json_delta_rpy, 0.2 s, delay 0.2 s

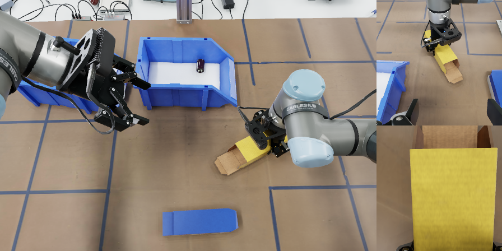R 449 -241 28, -1 1 -100, 89 46 0, 68. L 426 83 313, 0 -71 -71, -100 -1 1, 84. Camera 152 2 771, 44 -1 -90, -2 -100 0

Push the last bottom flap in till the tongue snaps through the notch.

{"right": {"position": {"x": 0.0, "y": -0.2, "z": -2.0}, "grip": 0.57}, "left": {"grip": 0.97}}
